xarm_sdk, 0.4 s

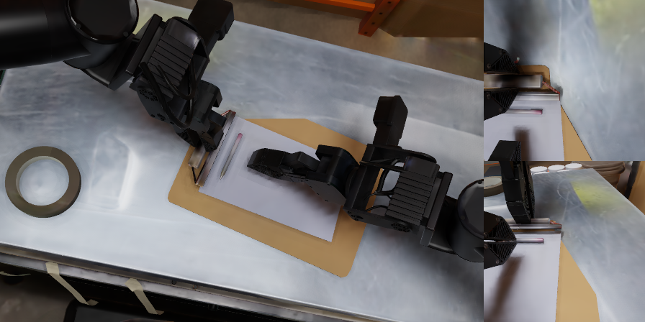R 380 -67 44, 17 72 -67, -14 -66 -74, 0. L 400 23 26, -5 -26 -97, -21 -94 26, 18. Camera 146 40 860, 27 -10 -96, 18 -97 15
right.set_servo_cartesian([379.9, -66.5, 43.9, -132.2, -0.4, -12.6])
right.set_gripper_position(0)
left.set_servo_cartesian([399.6, 22.9, 26.1, 164.8, -0.4, -12.7])
left.set_gripper_position(149)

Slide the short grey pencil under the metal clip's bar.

right.set_servo_cartesian([380.9, -57.8, 32.1, -129.8, 0.3, -12.6])
left.set_servo_cartesian([399.7, 27.7, 25.9, 154.3, 0.0, -12.0])
left.set_gripper_position(0)
